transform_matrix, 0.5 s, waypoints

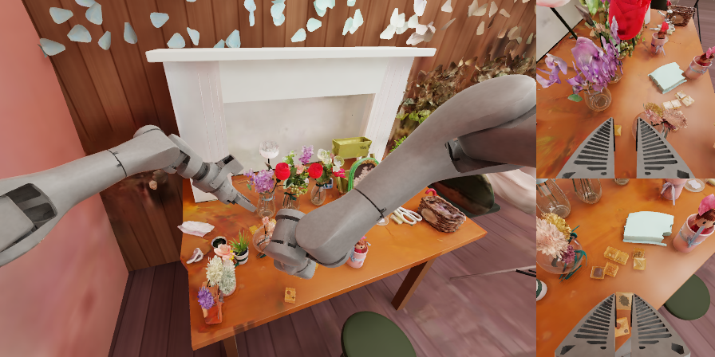R 457 -68 88, 41 -16 -90, -36 -93 0, 25. L 660 89 176, 33 -52 -79, -84 -54 0, 37. Base. Camera 51 24 681, 84 0 -54, 0 -100 0
right matrix: 0.839 -0.358 0.409 0.457 -0.321 -0.934 -0.159 -0.068 0.439 0.002 -0.898 0.088; gripper: 0.025
left matrix: 0.422 -0.844 0.332 0.660 -0.664 -0.536 -0.521 0.089 0.618 -0.001 -0.787 0.176; gripper: 0.037
base: 0.000 0.000 0.000

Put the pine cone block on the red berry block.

right matrix: 0.880 -0.196 0.432 0.374 -0.174 -0.981 -0.089 -0.042 0.441 0.003 -0.897 0.075; gripper: 0.020
left matrix: 0.487 -0.789 0.375 0.608 -0.628 -0.614 -0.477 0.054 0.607 -0.003 -0.795 0.219; gripper: 0.038
base: 0.000 0.000 0.001
